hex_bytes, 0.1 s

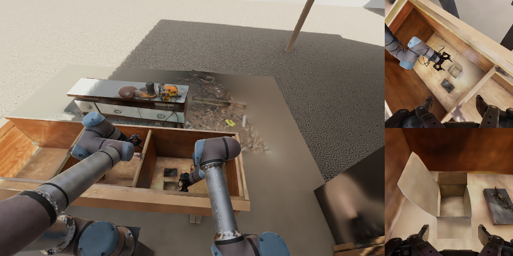R -57 1254 502, -56 83 0, 1 1 100, 87. L -287 786 499, 35 93 8, -72 33 -61, 78. Camera 1329, 3 75 66, 100 -3 0

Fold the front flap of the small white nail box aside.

8008008008008008000028008008008008008001E6
